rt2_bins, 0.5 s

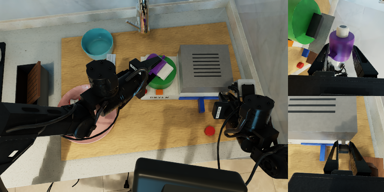R 423 -174 104, 77 11 -63, 13 -99 -1, 20. L 448 39 197, 73 -63 -27, 32 -4 95, 45. Camera 208 44 702, 30 4 -95, 13 -99 0

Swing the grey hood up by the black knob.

0 142 130 172 130 111 127 255 131 134 130 88 161 171 255
